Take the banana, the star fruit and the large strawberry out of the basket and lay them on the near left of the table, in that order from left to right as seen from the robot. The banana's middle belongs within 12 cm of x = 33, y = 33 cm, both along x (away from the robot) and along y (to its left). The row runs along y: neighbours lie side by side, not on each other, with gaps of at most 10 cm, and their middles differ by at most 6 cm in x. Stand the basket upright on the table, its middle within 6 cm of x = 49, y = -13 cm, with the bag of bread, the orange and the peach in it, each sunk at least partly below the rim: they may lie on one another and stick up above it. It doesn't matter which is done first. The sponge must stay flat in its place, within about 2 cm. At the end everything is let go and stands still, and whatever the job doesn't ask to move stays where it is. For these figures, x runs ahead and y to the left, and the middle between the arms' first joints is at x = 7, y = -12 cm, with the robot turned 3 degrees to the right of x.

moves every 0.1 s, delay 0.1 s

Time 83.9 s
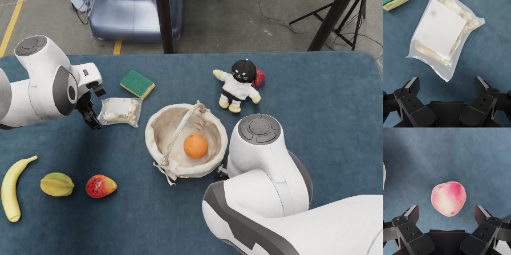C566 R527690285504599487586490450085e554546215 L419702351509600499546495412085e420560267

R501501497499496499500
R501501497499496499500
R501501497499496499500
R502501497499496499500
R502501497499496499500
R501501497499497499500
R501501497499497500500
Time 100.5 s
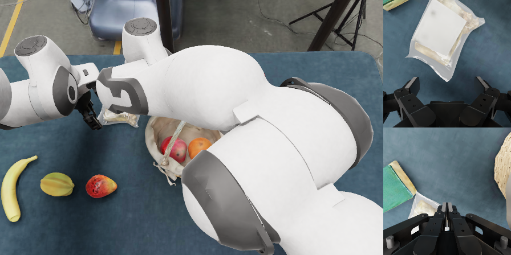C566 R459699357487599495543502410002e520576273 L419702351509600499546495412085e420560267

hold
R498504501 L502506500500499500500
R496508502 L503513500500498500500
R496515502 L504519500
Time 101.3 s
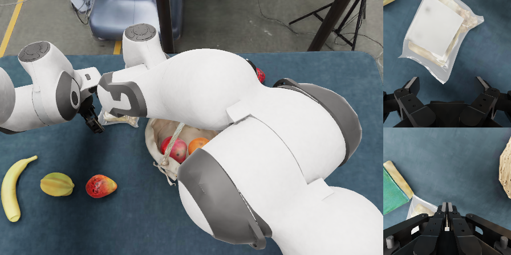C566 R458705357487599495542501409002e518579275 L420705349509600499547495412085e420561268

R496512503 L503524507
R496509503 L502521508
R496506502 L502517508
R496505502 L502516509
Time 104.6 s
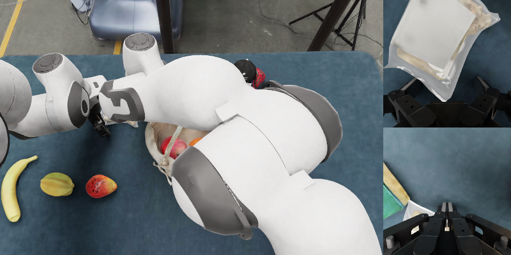C566 R457711358487599496542501409002e516584278 L422716350509600499548495412085e420567276

R498504501 L501502501
R498504501 L501502501
R498504501 L501502501
R498504501 L501502501
R498504501 L501502501
R498504501 L500502501
R498504501 L500502501
R498504501 L500502501
R498504501 L501502501
R498500501 L501501501
R497496501 L501500501
R496496501
R494496500
R492496499
R489496499
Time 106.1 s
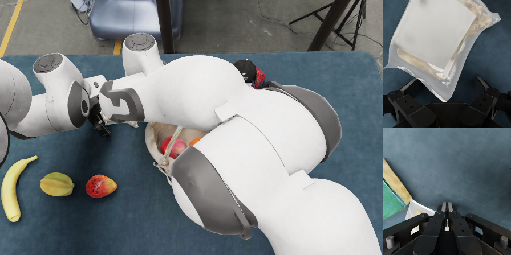C566 R456711358487599497542502409002e516584278 L422716350509600499548495412085e420567276

R487496499
R486496498
R485496498
R485496498
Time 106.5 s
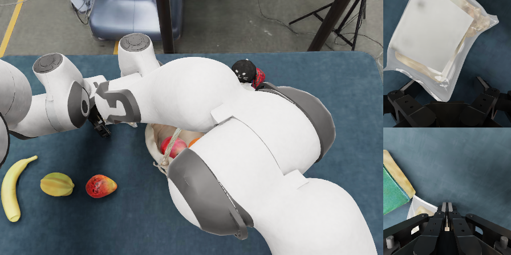C566 R453711359486599497542503409002e515585278 L422716351509600499548495412085e420567276

R486496498
R487496497 L502500501
R487496497 L503500500
R487496496 L504500500
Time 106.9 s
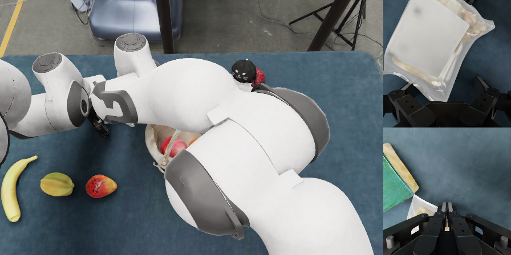C566 R451711359486599497541503409002e514586278 L421716351508600499548495413085e419567276

R488496496 L504501499
R489496496 L504501499
R489496496 L506496499499500498500
R488496496 L506491499
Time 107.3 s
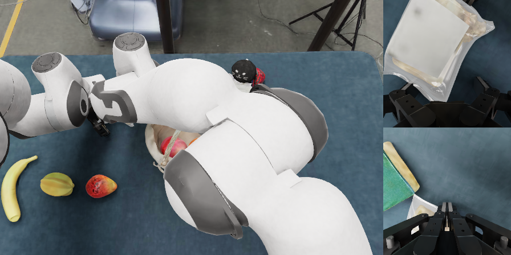C566 R450711359486599497541503409002e514587278 L421716351508600499548495413085e419567276

R488496496 L508487499499499492500
R487496496 L509485498499499487500
R487496495 L511482497498497482500
R487496495 L512481497498497479500
R487496495 L513480497497495476500
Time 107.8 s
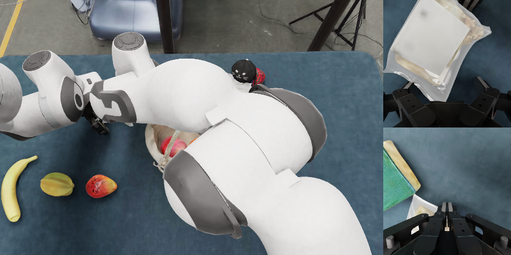C566 R449711360486599497541503409002e513587278 L421714352517598499551490415085e415567275

R487496495 L515480498497494474500
R488496495 L516480500496492473500
R489496495 L517482502495491473500
R491496495 L518484504493489475500
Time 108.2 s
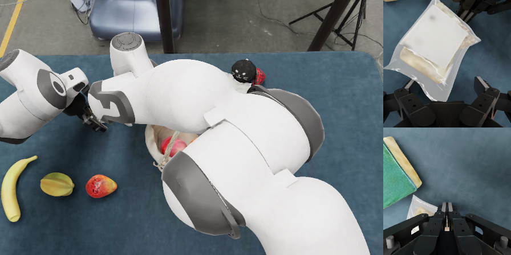C566 R448711360486599498542503409002e513587278 L421710351538593497555475421085e408567273

R492496495 L518485505492488475500
R493496495 L519486507491486476500
R494496495 L520485508490484477500
R495496495 L520485509487483479500
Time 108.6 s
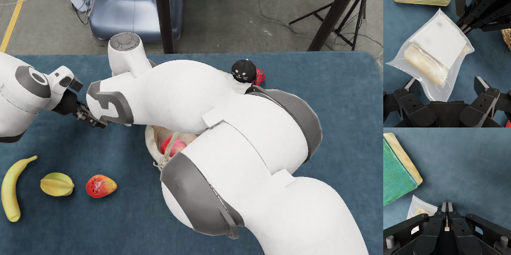C566 R447711359487599497542503409002e512588278 L422708351555583495559457432085e402570273

R496496496 L519483510486482480500
R497496497 L519482512484482481500
R498496498 L518481513484481481500
R500496499 L516482513483482482500
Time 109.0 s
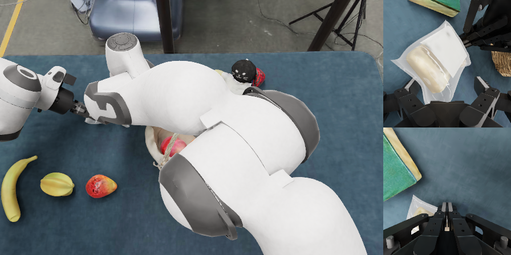C566 R446711359487599497542503409002e512588278 L424706352567574494563439451085e398573275

R501496499 L513483513483482483500
R502496499 L510484513482482484500
R503496500 L508484513482483485500
R505496500 L506486511488488488460
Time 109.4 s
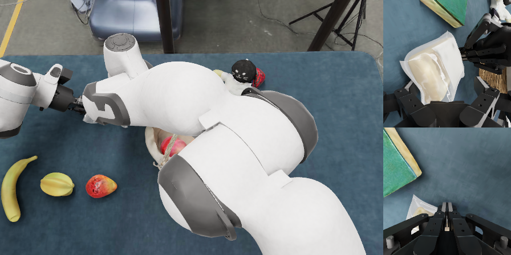C566 R445711358487599497542503409002e511588278 L426705355576565493562425476085e395577277

R506497501 L505486509494492491460
R506497501 L505486507498495493460
R506496501 L506485505500497494460
R506496501 L505485504501498494460
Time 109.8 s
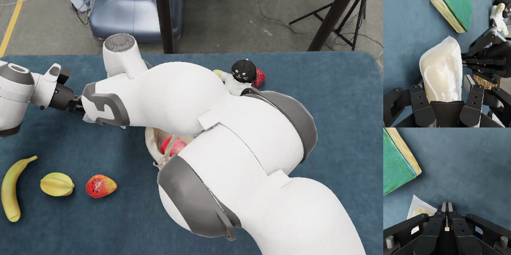C566 R444711358486599496542503409002e511588278 L426705356579561493560421488050e394580279

R507496501 L505485504501498495460
R507496501 L503487505502498495463
R507496501 L503488505502498496466
R507497501 L503488505502498496466
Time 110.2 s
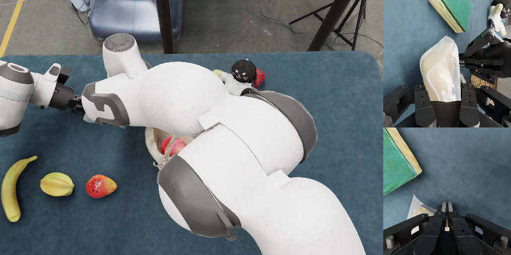C566 R444711358486599496542503409002e511588278 L427704356580560493559420488034e393580279

R507497501 L503488505502498496466
R507497501 L503488505502498496490
R507497501 L503488505502498496490
R507497501 L503488505502498496490
R506497501 L503489503502499496490
R515490500 L500486500502500498490
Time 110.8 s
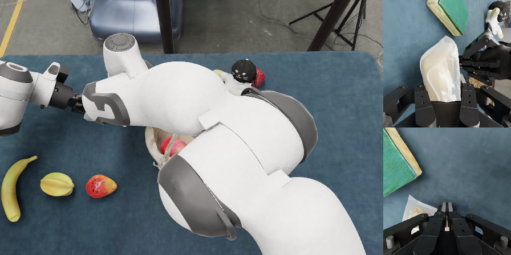C566 R445711358487599496542502409002e512588278 L427703357581558494558419489034e393580279

R522482499 L497482499
R529469500 L494472498
R533457499 L491462498
R534445499 L489453497
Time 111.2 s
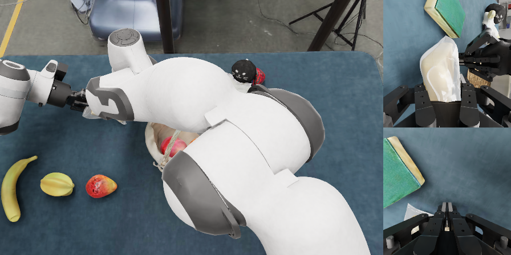C566 R449708361487599496540502408002e514586278 L427700358582557495556418489034e393579278

R533438499 L488448496
R525453496500497500499 L492459495
R517471492500497500499 L496473493
R511489490500497500499 L500486492
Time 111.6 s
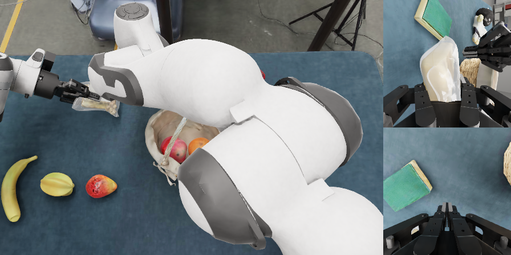C566 R455692363486599497539502408002e519578275 L423689360582557496556418488034e394575274

R508501489500496499499 L502494491
R507504490500496499499 L503497491
R506502492500496500499 L503497491
R505500493500496500499 L503496491
